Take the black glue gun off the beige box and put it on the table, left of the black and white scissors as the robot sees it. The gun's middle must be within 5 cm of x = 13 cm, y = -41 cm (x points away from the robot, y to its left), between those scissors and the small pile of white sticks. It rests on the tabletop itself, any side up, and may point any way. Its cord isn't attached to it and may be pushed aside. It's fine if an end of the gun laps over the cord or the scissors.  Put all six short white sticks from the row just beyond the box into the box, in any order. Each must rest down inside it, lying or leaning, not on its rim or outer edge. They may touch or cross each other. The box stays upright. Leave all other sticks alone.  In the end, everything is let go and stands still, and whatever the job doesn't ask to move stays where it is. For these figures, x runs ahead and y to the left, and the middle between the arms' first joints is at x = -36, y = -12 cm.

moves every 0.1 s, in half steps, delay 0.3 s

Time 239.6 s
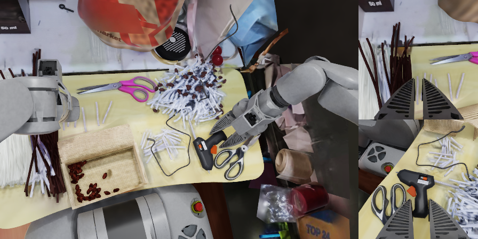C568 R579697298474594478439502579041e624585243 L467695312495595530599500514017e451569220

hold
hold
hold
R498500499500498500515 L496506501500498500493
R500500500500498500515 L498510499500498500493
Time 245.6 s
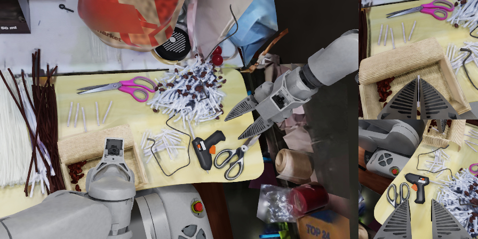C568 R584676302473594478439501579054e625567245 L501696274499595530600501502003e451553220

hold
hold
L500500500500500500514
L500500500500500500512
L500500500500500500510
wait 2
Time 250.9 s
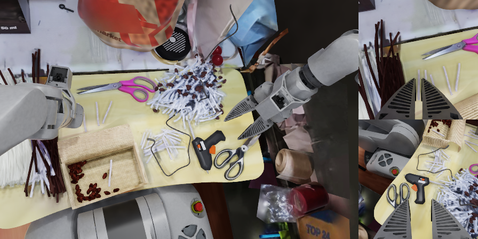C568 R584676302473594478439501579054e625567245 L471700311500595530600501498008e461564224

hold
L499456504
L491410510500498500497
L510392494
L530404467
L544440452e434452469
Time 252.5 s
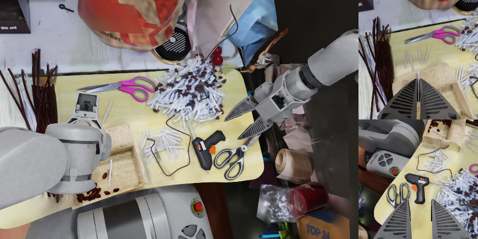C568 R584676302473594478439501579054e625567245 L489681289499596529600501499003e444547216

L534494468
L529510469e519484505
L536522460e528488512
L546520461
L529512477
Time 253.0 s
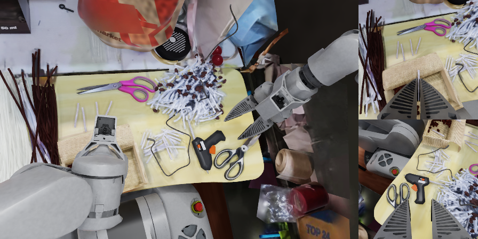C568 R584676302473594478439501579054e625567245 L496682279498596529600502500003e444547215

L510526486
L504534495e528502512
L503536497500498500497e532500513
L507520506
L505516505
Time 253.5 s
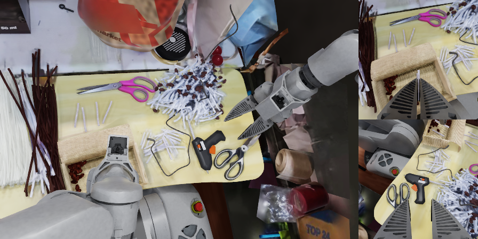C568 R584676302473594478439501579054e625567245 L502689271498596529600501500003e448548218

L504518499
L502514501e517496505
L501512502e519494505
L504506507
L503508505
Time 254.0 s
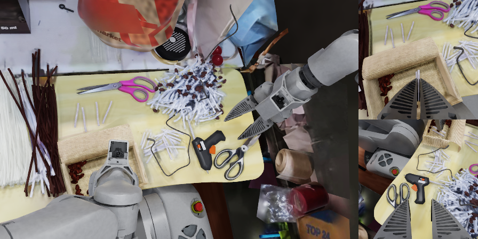C568 R584676302473594478439501579054e625567245 L503694271498596529600501501003e453549220

L502510501
L502508501
L501504502
L501500504e508492502
L501500504e508492500
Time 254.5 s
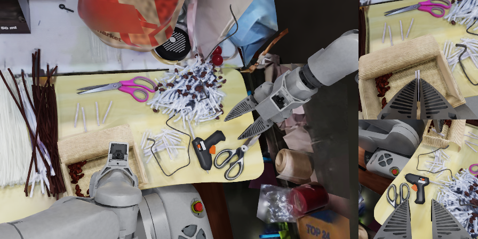C568 R584676302473594478439501579054e625567245 L503696271498596529600502501003e455549221

L500496506
L499498504
hold
hold
hold
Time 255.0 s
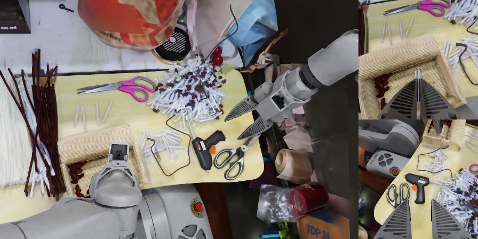C568 R584676302473594478439501579054e625567245 L503697271498596530600502501003e456549221

hold
hold
L500500500500500500514
L500500500500500500511
L500500500500500500509
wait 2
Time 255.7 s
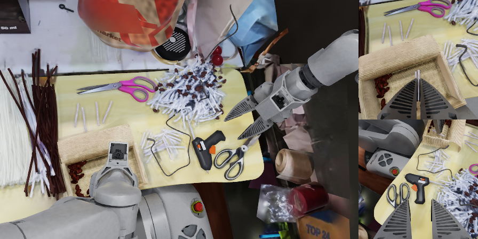C568 R584676302473594478439501579054e625567245 L503696272498595530600501501009e456549221

hold
L487460517
L474420534
L463426552
L457456559
L453472556500502500500e480496490
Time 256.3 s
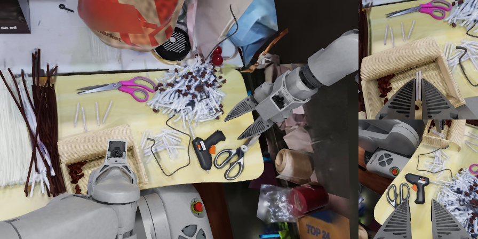C568 R584676302473594478439501579054e625567245 L502692273498596529600501501013e455546220

L470484533e483502493
L468498533
L463504544
L451504555
L470504533
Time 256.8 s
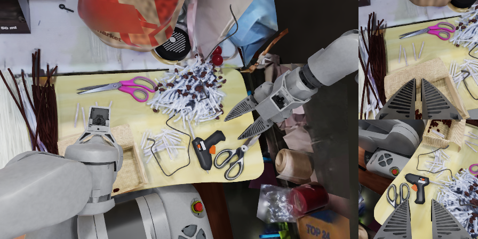C568 R584676302473594478439501579054e625567245 L493682286499595530600501501013e451541217

L471508531e498522506
L463510544e502528509
L451514551498502499500
L472510527
L477528523
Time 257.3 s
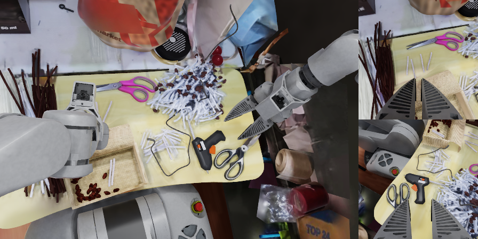C568 R584676302473594478439501579054e625567245 L484682298499595530600501501013e453544219

L477546525
L475548522
L487546509
L494544500499504502500
L495540495
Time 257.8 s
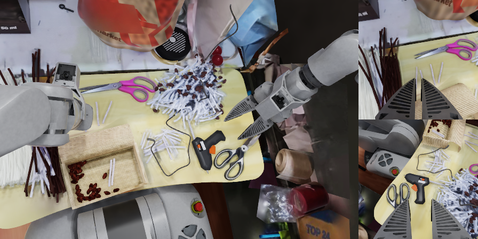C568 R584676302473594478439501579054e625567245 L476688308500595531600500500013e456551222

L497532497
L496524499
L499520498
L499518498
L499518498
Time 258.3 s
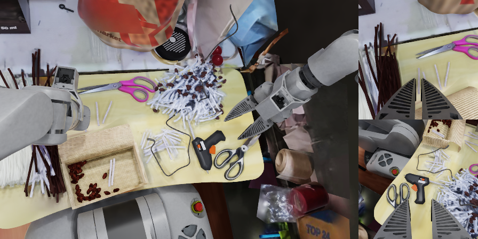C568 R584676302473594478439501579054e625567245 L475695309500595530600500499013e459557223

L497518497
L497516497
L497516497
L499512498
L499510498
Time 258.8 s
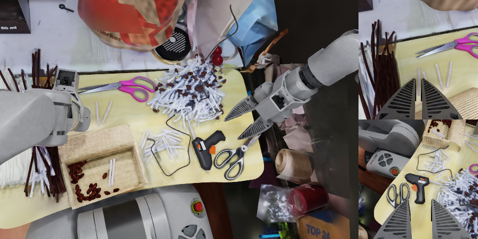C568 R584676302473594478439501579054e625567245 L475698309500595530600500499013e460560223

L499506498e494510498
L497506497
L494508492
L494506492
L497502497
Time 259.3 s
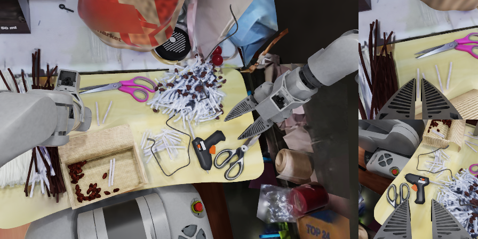C568 R584676302473594478439501579054e625567245 L476699309500595531600500499013e460561224

hold
hold
hold
hold
hold
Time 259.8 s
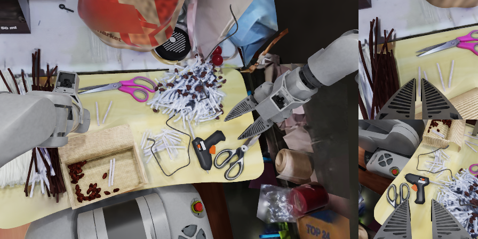C568 R584676302473594478439501579054e625567245 L475700308500595530600501498013e460562223

hold
L500500500500500500487
L500500500500500500487
hold
hold
hold
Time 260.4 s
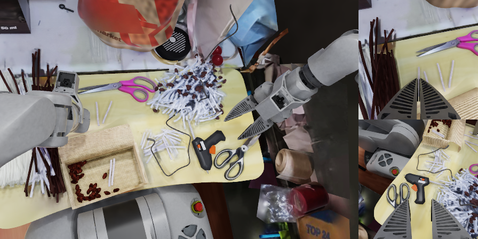C568 R584676302473594478439501579054e625567245 L475700309500595530600501498003e460561223

L496456505
L493412510
L512394495
L529404469500498500497
L544440452e447456473
L546470453e451480476
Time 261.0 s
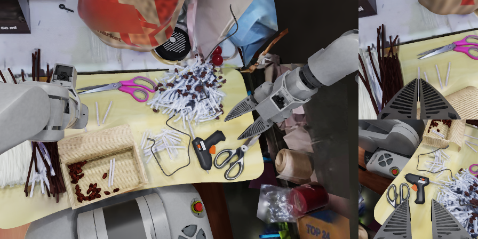C568 R584676302473594478439501579054e625567245 L474690308499596530600501498003e457556222

L543498441501496498497
L548500439
L552496442
L551494444
L551496444
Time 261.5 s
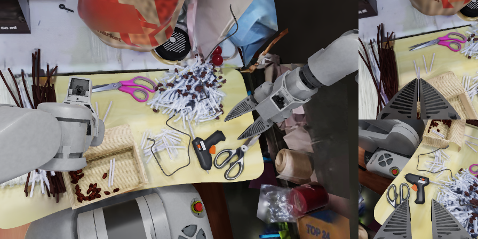C568 R584676302473594478439501579054e625567245 L484681296498595530600502500003e448547217

L549496443
L549496443
L549510445e519488505
L546524448e530492512
L543524458501498498497
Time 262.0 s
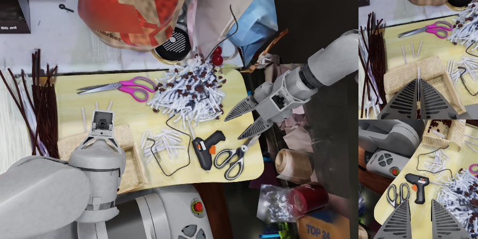C568 R584676302473594478439501579054e625567245 L496681281498595530600502500003e445546216

L528516473
L511528482
L505536489e532502513
L506536493e536500514
L508520502
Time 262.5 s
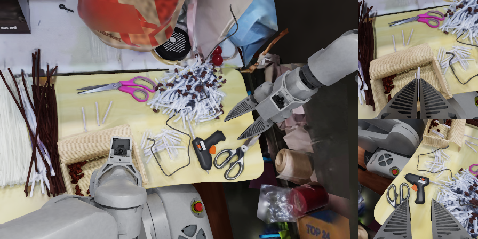C568 R584676302473594478439501579054e625567245 L504686272499595530600501501003e449546218

L503518503
L502520499
L504516499e519500507
L504514499e521496506
L504508501
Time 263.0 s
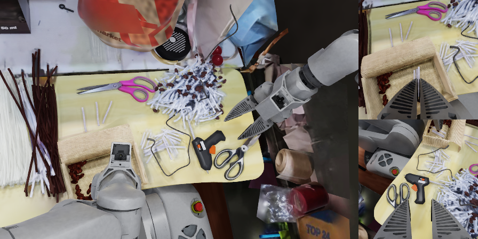C568 R584676302473594478439501579054e625567245 L505693271499595530600501501003e453548220

L502508501
L502510501
L502508499
L502506499
hold
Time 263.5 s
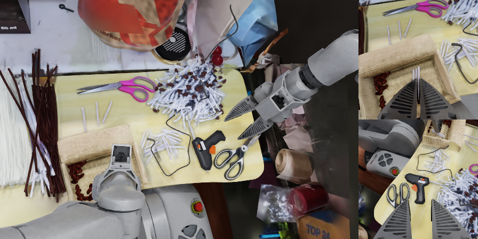C568 R584676302473594478439501579054e625567245 L505696271499595530600501501003e456548221

hold
hold
hold
hold
hold
L500500500500500500514
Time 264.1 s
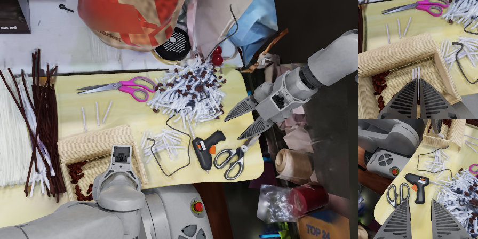C568 R584676302473594478439501579054e625567245 L505696270499595530600501501003e456549221

L500500500500500500514
L500500500500500500512
hold
hold
hold
hold
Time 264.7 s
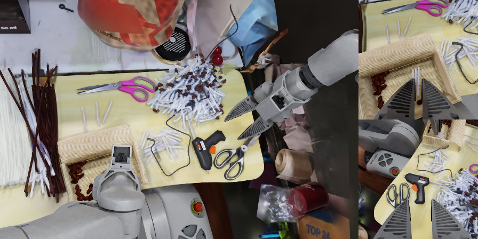C568 R584676302473594478439501579054e625567245 L505696270499595530600501501016e456548221

L486464519500494500500
L472426540500490500500
L461428560502490501500
L455452564501490502500
L461470558500490500500
L463480558500492500500e490506499
L461490560500492500500
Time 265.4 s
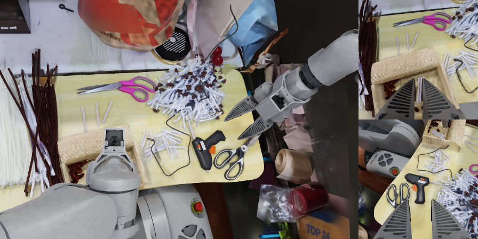C568 R584676302473594478439501579054e625567245 L499686280497595530600501508016e454543219

L456502554498492501500
L460506555498492499500
L465508557498492499500
L467510551498492499500e506538510
L476528541498494499500e506550510
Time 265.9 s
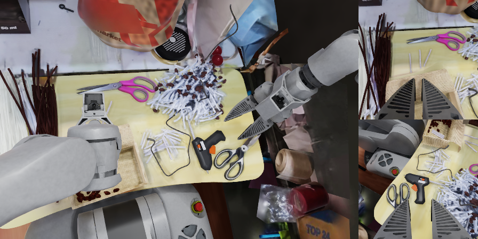C568 R584676302473594478439501579054e625567245 L489683294494595530599501515016e454545219

L470550527498494499500
L481548517498496499500
L493540510
L497536503498498499500
L498534499
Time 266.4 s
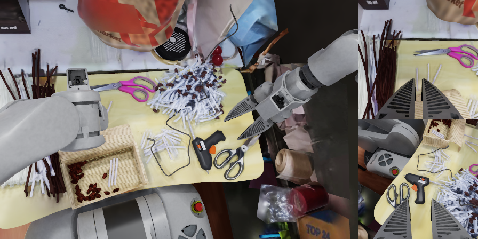C568 R584676302473594478439501579054e625567245 L481689306493595530598500522016e457555222

L498528499
L499518498
L501514496499500502500
L501514498e496518499
L498514499e496518499
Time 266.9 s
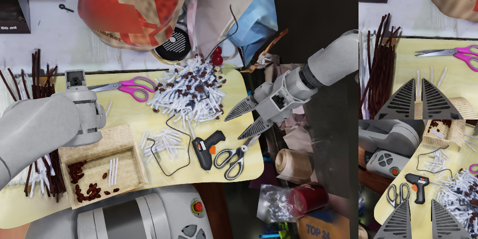C568 R584676302473594478439501579054e625567245 L481696308493595529597500523016e460561224

L493518494
L495514496
L499512498
L501508496
L499506496
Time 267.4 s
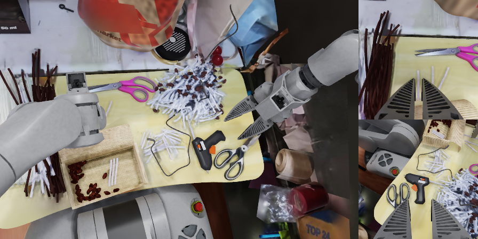C568 R584676302473594478439501579054e625567245 L480699308492595529597501523016e461563224

hold
hold
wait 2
L501500498500498500484
L501500498500498500484
hold
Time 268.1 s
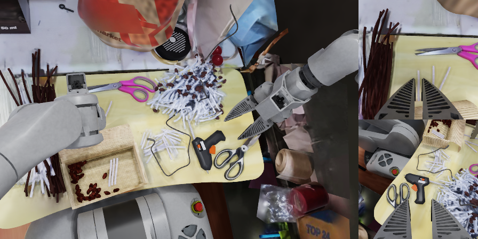C568 R584676302473594478439501579054e625567245 L480700308492595529597501523016e461564224

hold
hold
L496456505500502500497
L492412512500504500497
L501388504502508501497
L513392485502510501497
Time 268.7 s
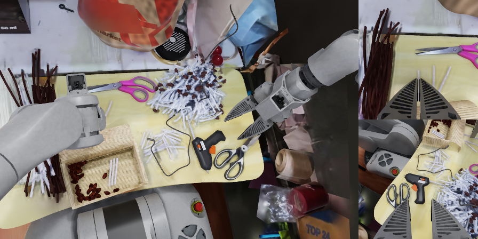C568 R584676302473594478439501579054e625567245 L480698307492596528597501523003e459562223

L529428462500510500497e455450477
L536462454502508501497e462470481
L538486446502506501497
L537488450502506501497
L542492447500506500497
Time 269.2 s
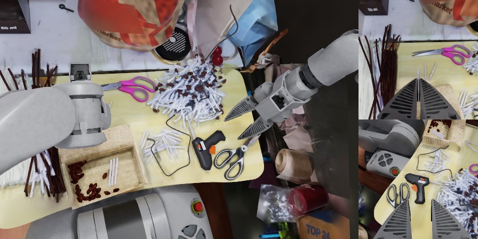C568 R584676302473594478439501579054e625567245 L485679302494596529599501516003e452550220

L542494445500506500497
L545496444500506500497
L545498444502506501497e509474498
L544498446502506501497e515470500
L543512456502508499497
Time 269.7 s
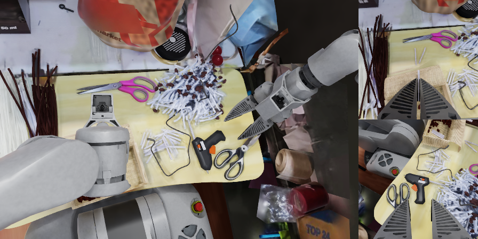C568 R584676302473594478439501579054e625567245 L496678288496596529599501511003e448547218

L536534460500508500497
L529544462500508500497
L521528477e526496509
L509530490e530494511
L507526506
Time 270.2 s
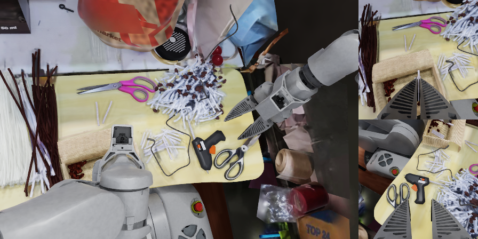C568 R584676302473594478439501579054e625567245 L505683276497595530600501505003e450545218

L503528505502502501497
L501526502
L501522502
L501520502e517502505
L501516502500502500497e519498505
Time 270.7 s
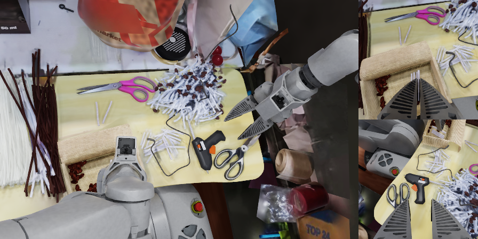C568 R584676302473594478439501579054e625567245 L507691273498596530600501503003e455548221

L503508505
L501508504
L499510502
L499512502500502500497
L499508502
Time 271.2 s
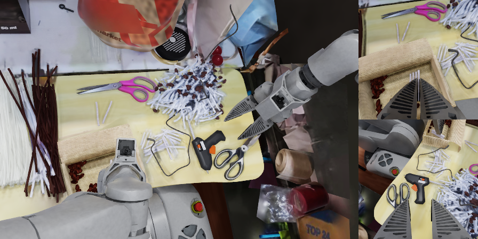C568 R584676302473594478439501579054e625567245 L507695273498596530600501503003e457549222

L500504500
hold
hold
hold
L500502500502502501514
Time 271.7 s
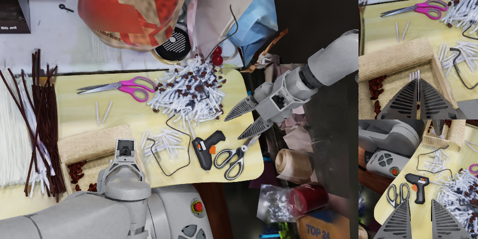C568 R584676302473594478439501579054e625567245 L507696274499596530600501502003e458550222

L500500500500502500514
L502500501500500500512
hold
hold
hold
hold
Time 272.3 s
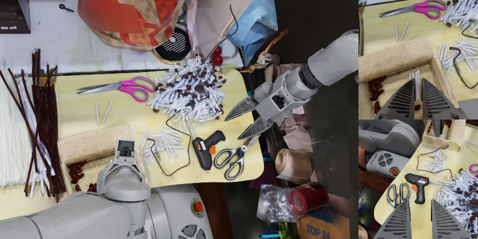C568 R584676302473594478439501579054e625567245 L507696274499595530600501501016e458550222

L491462516500496500500
L482422534500492500500
L471426558502492501500
L464452569504494501500
L467470566502494501500
L469482566502494501500
